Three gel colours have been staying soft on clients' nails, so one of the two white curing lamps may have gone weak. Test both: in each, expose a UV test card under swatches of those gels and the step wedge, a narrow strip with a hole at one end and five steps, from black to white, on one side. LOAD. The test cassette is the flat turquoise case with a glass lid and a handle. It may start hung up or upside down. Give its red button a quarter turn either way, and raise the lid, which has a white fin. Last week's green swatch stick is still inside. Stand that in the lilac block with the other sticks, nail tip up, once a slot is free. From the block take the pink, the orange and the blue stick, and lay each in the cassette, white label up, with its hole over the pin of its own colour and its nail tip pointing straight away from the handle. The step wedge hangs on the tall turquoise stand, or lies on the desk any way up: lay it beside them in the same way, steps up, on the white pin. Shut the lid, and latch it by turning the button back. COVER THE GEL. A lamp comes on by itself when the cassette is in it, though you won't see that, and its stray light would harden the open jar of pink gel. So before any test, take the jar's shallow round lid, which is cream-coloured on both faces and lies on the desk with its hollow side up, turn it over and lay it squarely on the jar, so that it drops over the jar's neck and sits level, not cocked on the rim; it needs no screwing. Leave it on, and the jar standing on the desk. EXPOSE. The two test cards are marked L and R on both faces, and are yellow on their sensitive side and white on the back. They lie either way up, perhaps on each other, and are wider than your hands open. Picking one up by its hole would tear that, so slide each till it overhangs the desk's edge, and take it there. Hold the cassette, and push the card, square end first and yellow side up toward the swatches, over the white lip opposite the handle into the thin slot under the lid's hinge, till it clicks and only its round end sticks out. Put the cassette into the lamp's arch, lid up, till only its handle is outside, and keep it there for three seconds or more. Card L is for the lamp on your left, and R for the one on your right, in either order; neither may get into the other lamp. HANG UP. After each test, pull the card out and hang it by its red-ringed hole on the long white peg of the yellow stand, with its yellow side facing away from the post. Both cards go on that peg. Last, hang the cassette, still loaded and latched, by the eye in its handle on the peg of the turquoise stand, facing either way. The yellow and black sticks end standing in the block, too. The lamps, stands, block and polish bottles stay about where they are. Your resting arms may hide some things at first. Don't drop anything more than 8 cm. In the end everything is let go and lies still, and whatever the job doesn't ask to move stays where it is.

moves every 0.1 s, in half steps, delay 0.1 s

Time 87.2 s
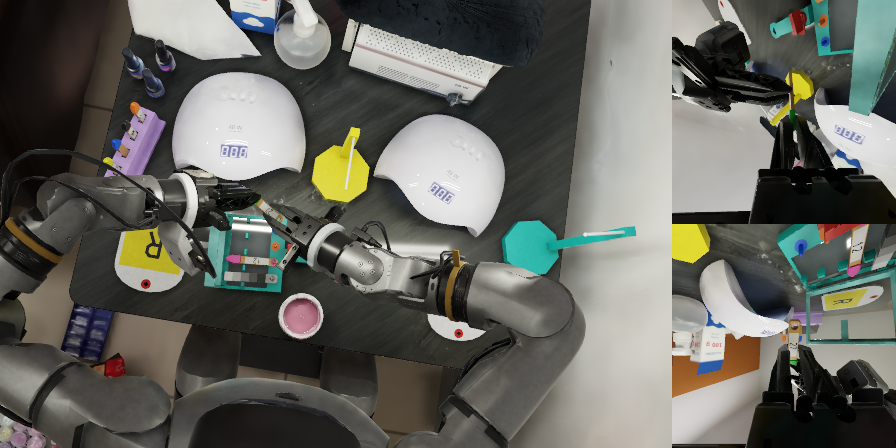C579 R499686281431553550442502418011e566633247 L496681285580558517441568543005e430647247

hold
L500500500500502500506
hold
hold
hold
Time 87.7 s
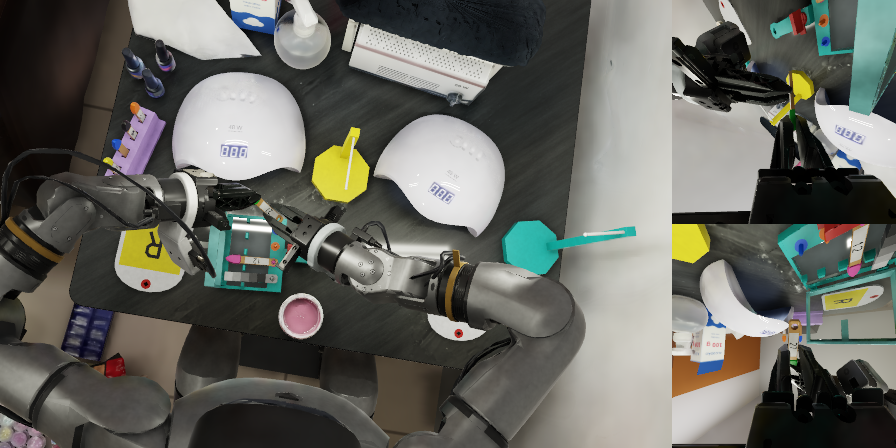C579 R499686281431553550442502418011e566633247 L496681285580558516441569543005e430647247

hold
R500500500500500500514
R500500500500500500514
R508494494500500500508
R516488488
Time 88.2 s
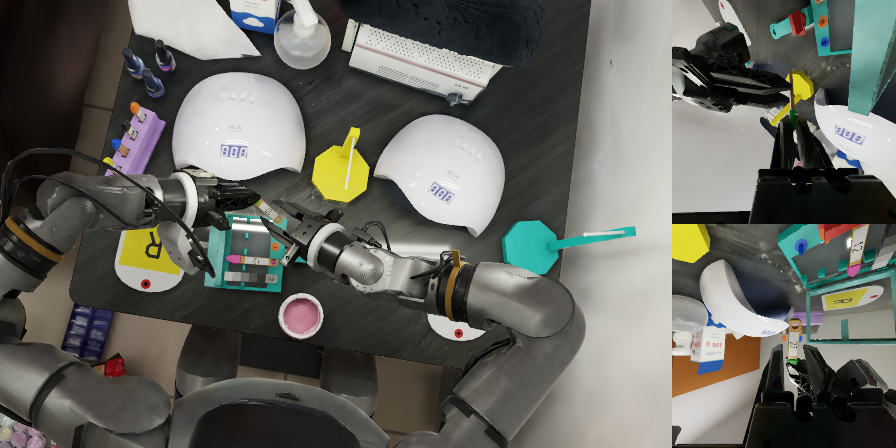C579 R500686281431553550442502418023e567632247 L496681285580558516441568543005e430647247

R516488488
R514488485
R517486482
R517488484
R507496490 L493492504501498502500
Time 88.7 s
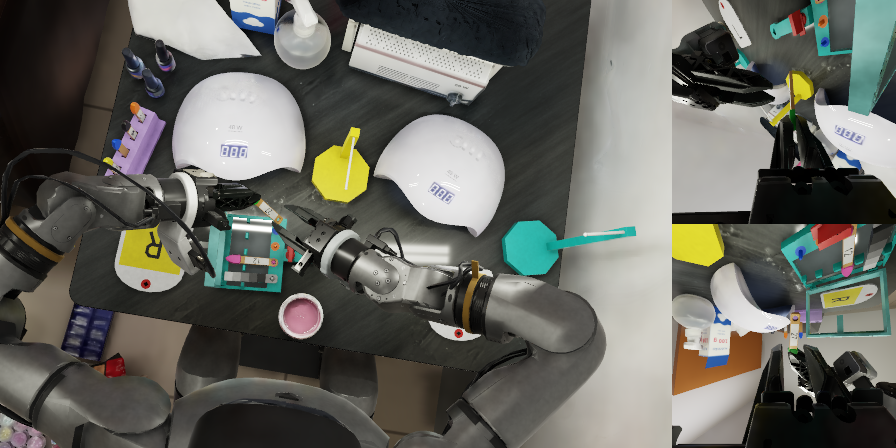C579 R504683279432552551441502419023e570630243 L496681285580558516441568543005e430647247

R501500496e495488505 L483484508504498507500
Re492488506 L476480510503498511500
L479478509502498509500
R504506499 L478478506502498509500
L476476504502498509500
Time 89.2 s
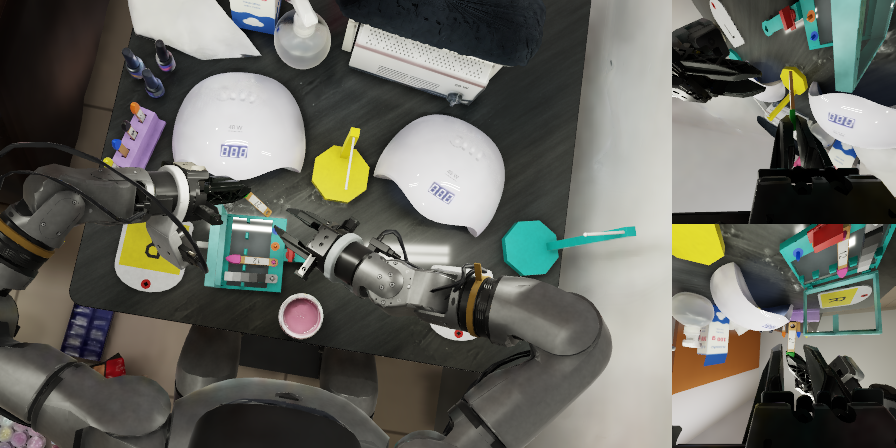C579 R504682277431552550443503418023e570628243 L493678287575563518437563545005e429643247

L478472504504498509500
L478472504504496509500
L478474504502496509500
L478474504502498509500
L476476504502498509500
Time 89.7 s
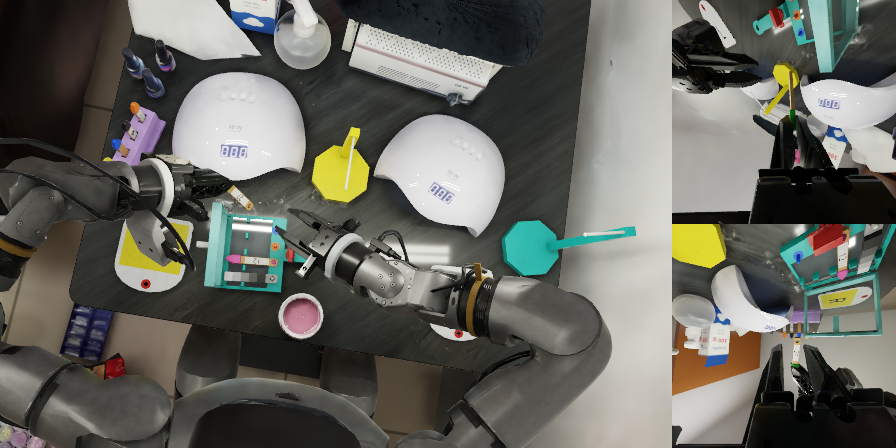C579 R504683277431553550442502418023e570628243 L488673288570569521431556546005e428638246

L470480502503496511500
L469480500503496511500
Re492490506 L471478500503496511500
Re492490506 L473478501503496511500
L477484500502496509500
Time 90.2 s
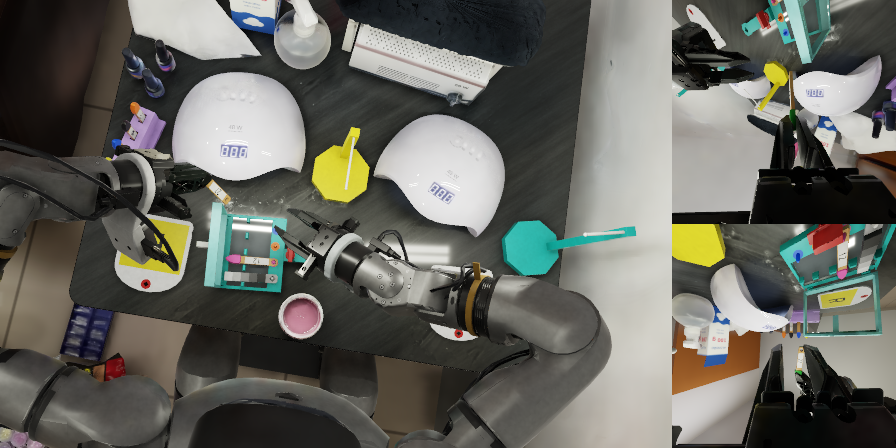C579 R504682277431553550443503418023e570627244 L482668288562574525425547547005e428634245

L475492499501496511500
L471496500503494511500
L465496500504494514500
L465496500506494514500
L464498502506496516500
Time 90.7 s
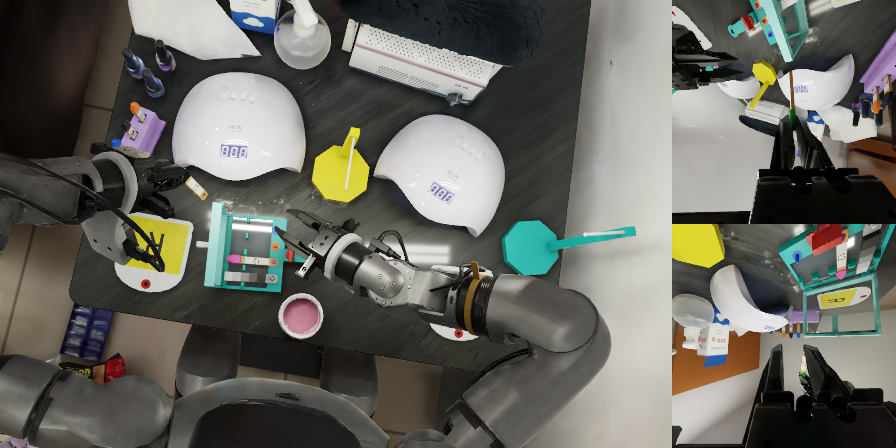C579 R504683277431553550443502418023e569627244 L475666288555578529420539546005e427631243

L474498503505496512500
L472504503503496511500
L467506505505494512500
L463510504507494512500
Re492492506 L463510504509494513500
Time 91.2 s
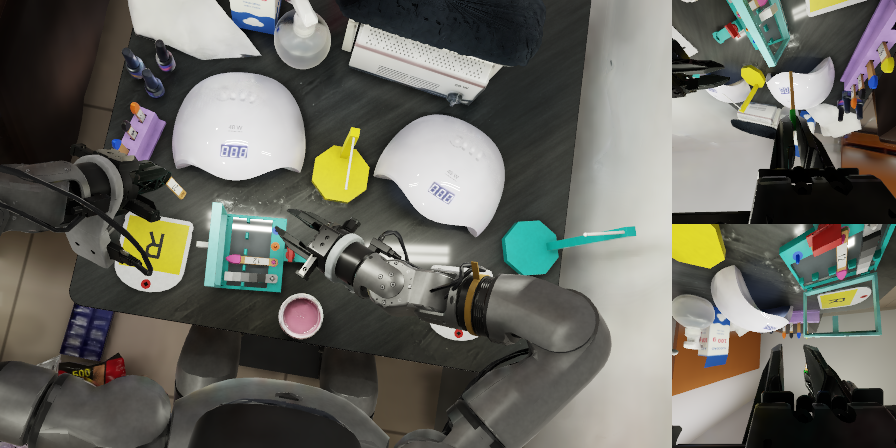C579 R504683277431553550442502418023e569626244 L470667288547582533416530545005e426629240

Re492490506 L465508507509492513500
L469506506509494513500
L469510506507494510500
L467512507507494510500
L466516509507494510500
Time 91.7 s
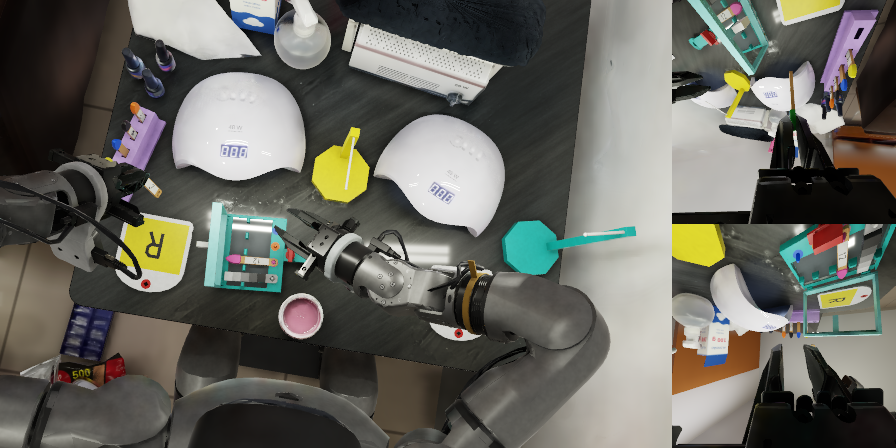C579 R504682277431553550443503418023e568625245 L463669289538584539412520543005e425626236

L465518507507494510500
L465518507507494510500
L465518507509494511500
L473516507506494508500
L471516506506494508500
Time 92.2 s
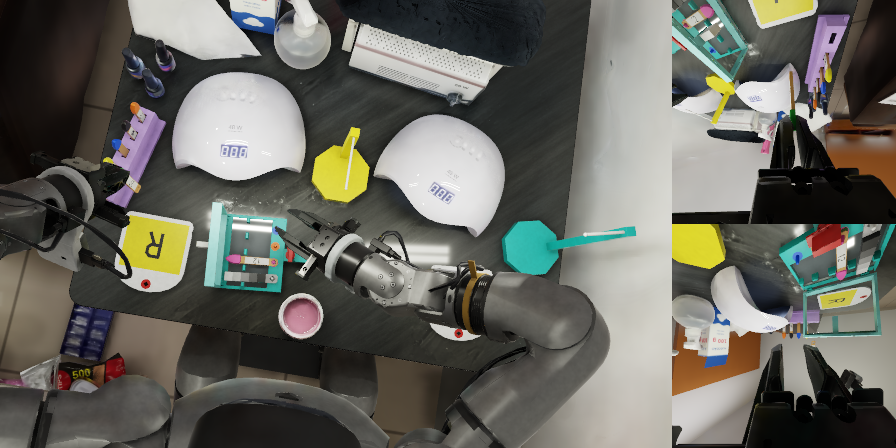C579 R504683277431553550442502418023e568625245 L457672290531584544410512541005e425623232

L469518506507494506500
L465520505508494508500
Re492492506 L469520506506496508500
Re492490506 L472518505506496508500
L472518505506496508500
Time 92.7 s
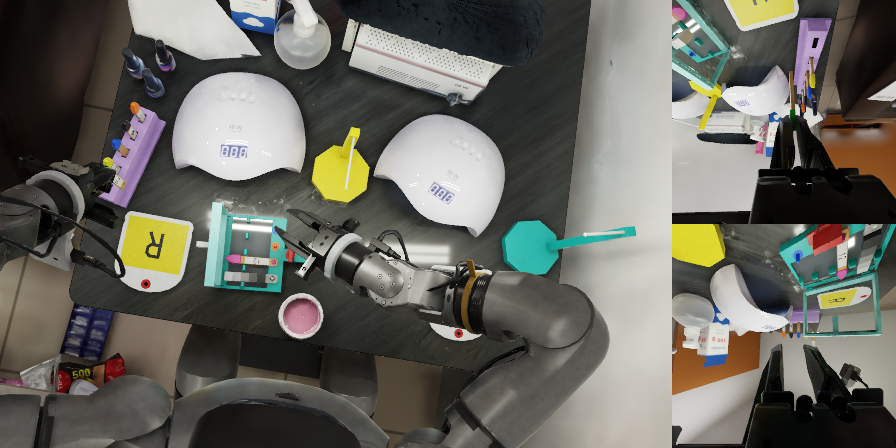C579 R504682277431553550443503418023e568625245 L452675291527583549408506539005e426621230

L476514504505496505500
L479512502503496505500
L477510502503496505500
L475512501503496505500
L477512502503496505500
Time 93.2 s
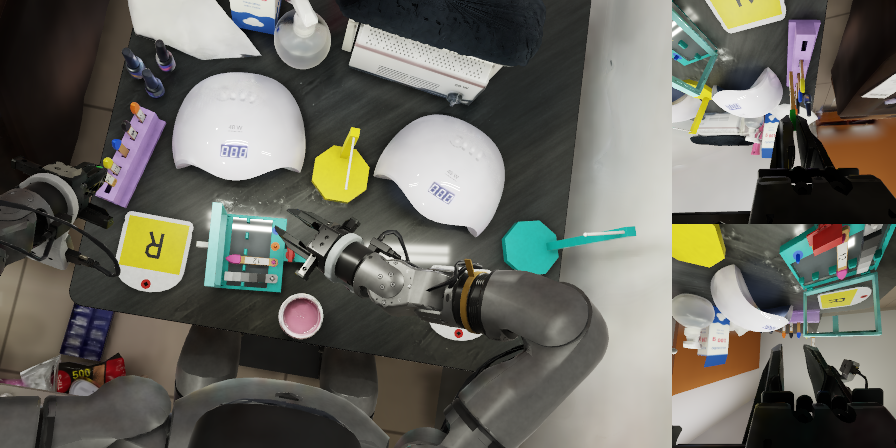C579 R504682277431553550443502418023e567624245 L449678292524582553408503538005e426620229

L479512502502496507500
L479510502502496507500
L479510502502496507500
L479510500503496505500
L481510501503496505500
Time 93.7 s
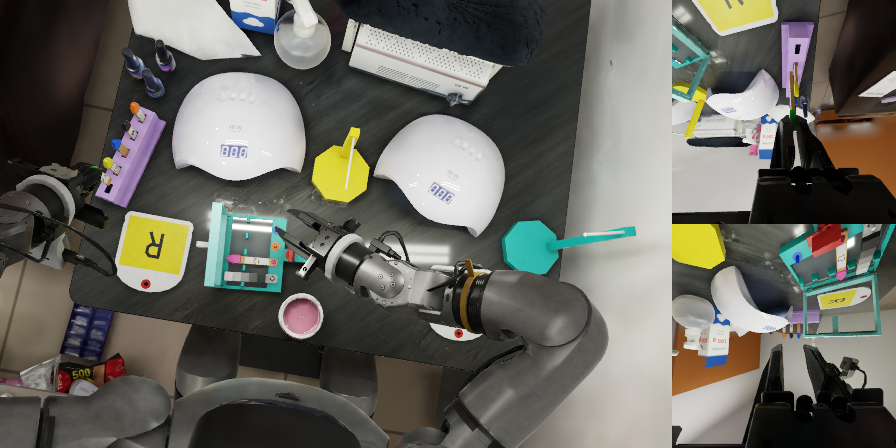C579 R504683277431553550442502418023e567624245 L447679292523581554407501537005e426620229

L485512500
L488514499
L490516497
L490516497
L490516497
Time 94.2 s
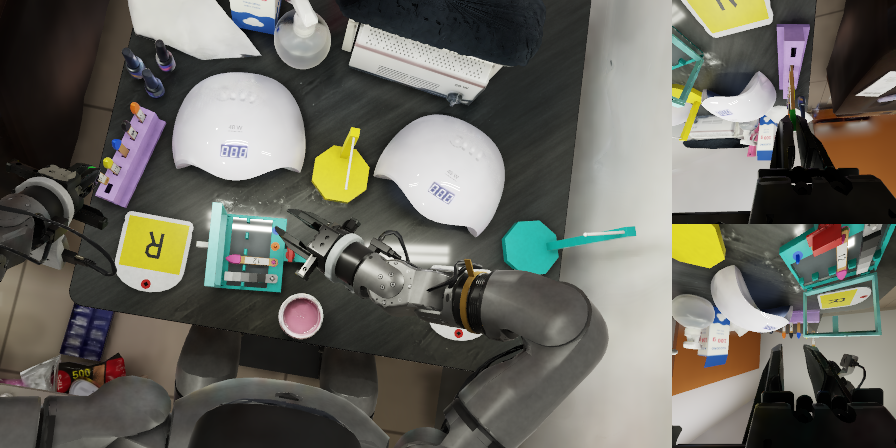C579 R504683277431553550443502418023e567624246 L446681292522580556407500537005e426620229

Re493494504 L490516499
Re493494504 L490512499
L490510499
L488506499
L488506499
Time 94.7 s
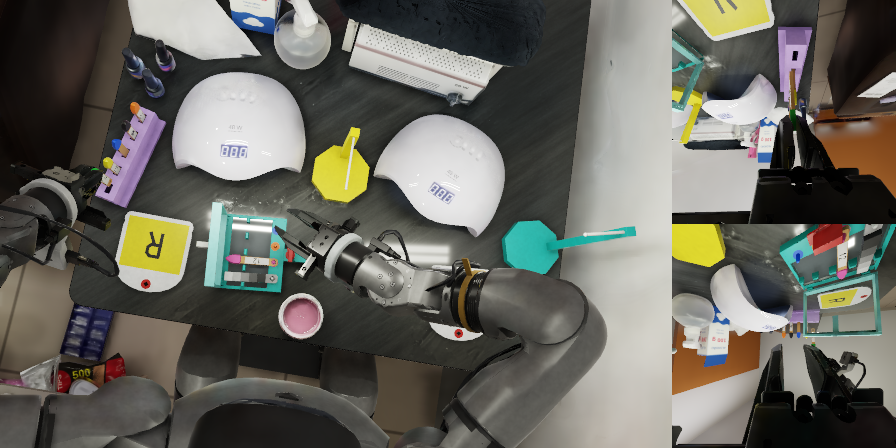C579 R504682277431553550443503418023e566624246 L446683292522580555407500537005e426621230

L488504499
L488504499
L490502499
L494502500
hold
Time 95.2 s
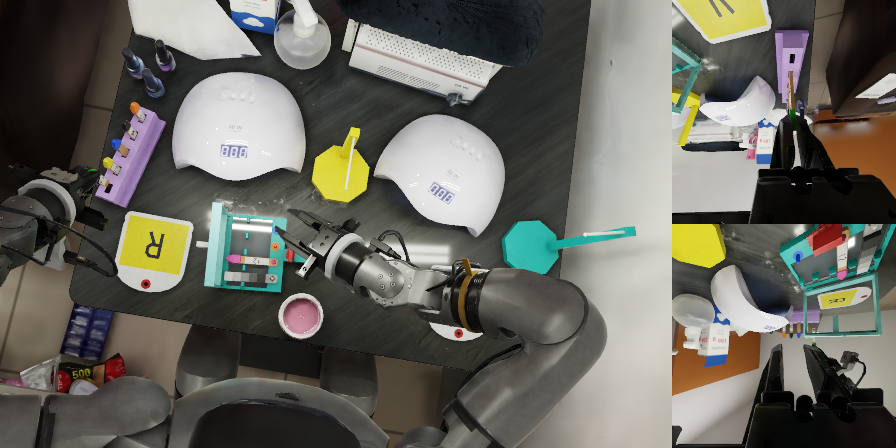C579 R504683277431553550443502418023e566624246 L445683292521581555407499536005e426621230

hold
hold
hold
L498506499
L498510499
L500514500
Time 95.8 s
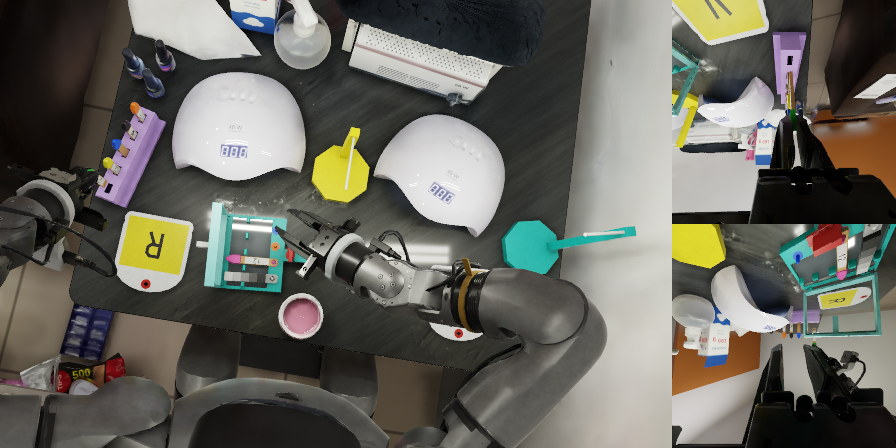C579 R504683277431553550443502418023e566624246 L444684292520581555407499536005e426621230

L502516501
L499518502
L499518502
L502510501
L502504501
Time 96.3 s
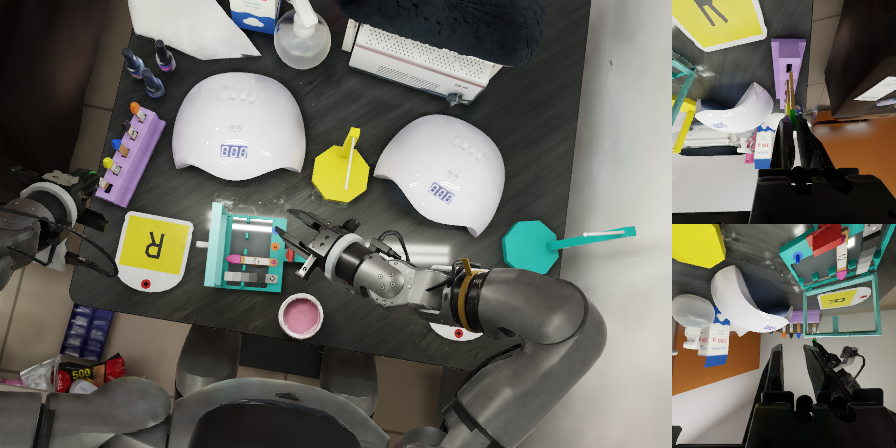C579 R504683277431553550443502418023e566624246 L444687292520581555407499536005e425623231

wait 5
L502502499
L504504499
L504506499
L504506499
L502506501
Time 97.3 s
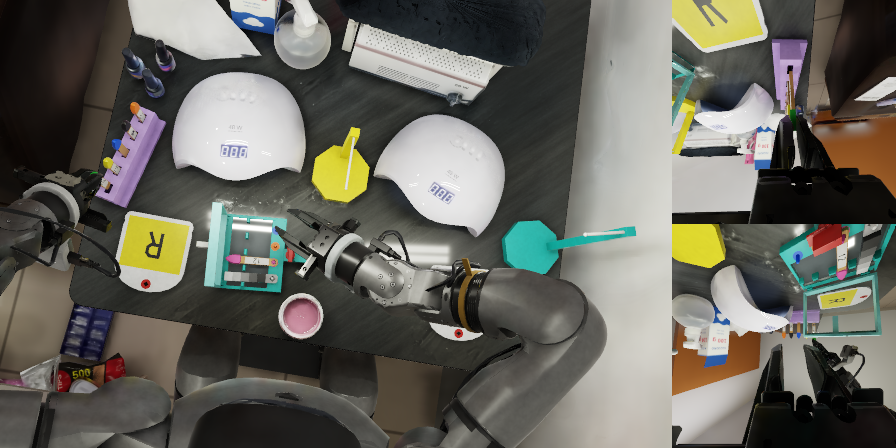C579 R504683277431553550443502418023e566623246 L444688292520581556407499536005e425623231

L502508501
L500508500
L498508499
L498508499
L499506498
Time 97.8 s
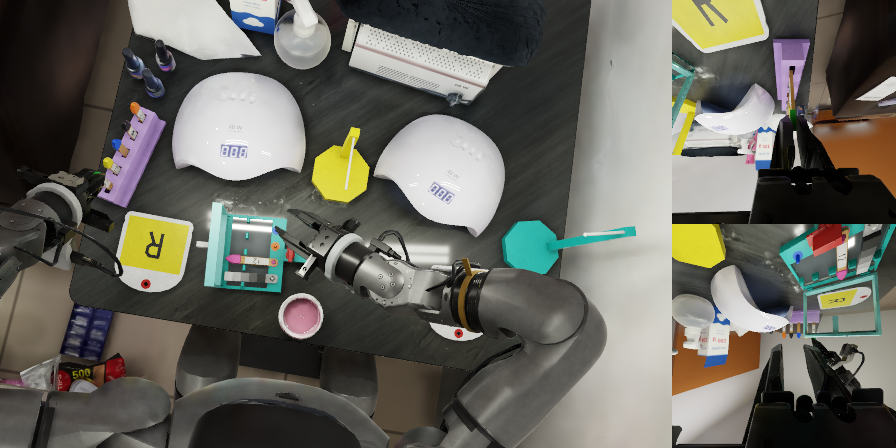C579 R504683277431553550443502418023e566623246 L445689293521580556407499536005e425624232

L497506497
L497506497
L499504498
hold
hold
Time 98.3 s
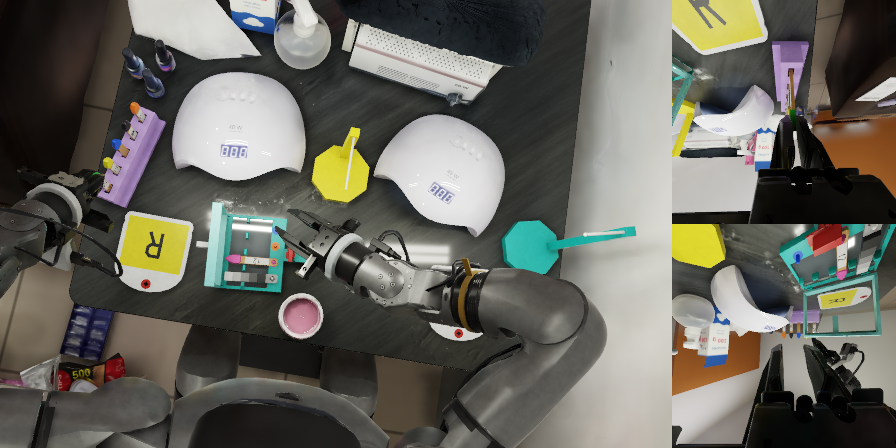C579 R504683277431553550443502418023e566623246 L445690292520581556407499536005e425625232

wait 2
L500504500
L500510500
L500514500
L500514500
L500510500
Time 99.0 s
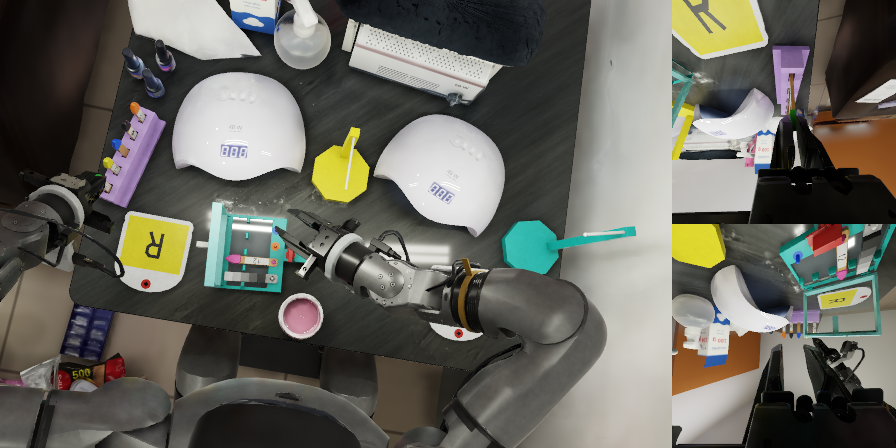C579 R504683277431553550443502418023e566623246 L445692292520581556407499536005e425625233

L500504500
hold
hold
hold
L500500500500500500515
L500500500500500500515
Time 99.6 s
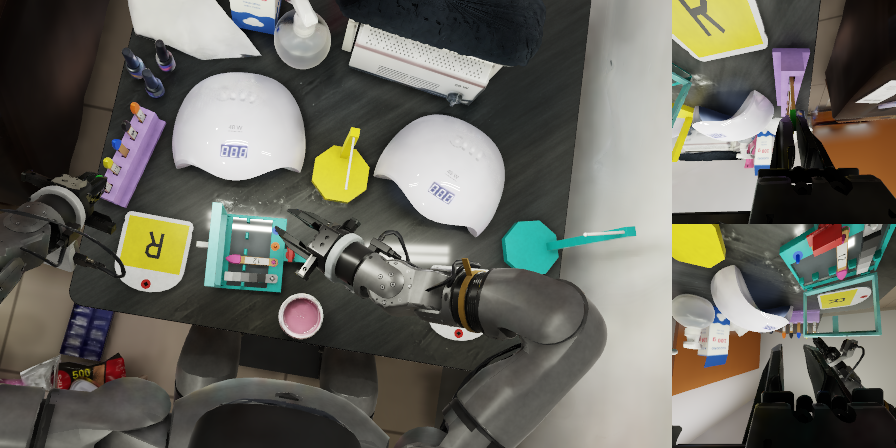C579 R504683277431553550443502418023e566623246 L445693292520581555407499536008e425626233

L500500500500500500509
hold
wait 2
L500486500
L500474500
L502464501
